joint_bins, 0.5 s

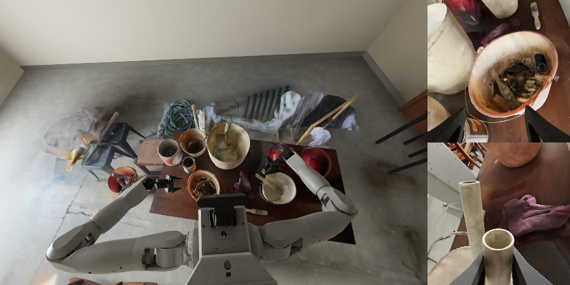R joints -48 -75 74 88 -45 -8 86, 418 -370 233, -37 75 -55, 87 7 -49, 25. L joints 23 94 -55 -124 28 -24 36, 359 245 316, 8 -85 -52, -90 16 -40, 60. Camera 48 35 1450, 47 -3 -88, -7 -100 0

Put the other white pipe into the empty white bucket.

129 127 128 129 128 129 126 0 128 128 128 128 128 128 128 171
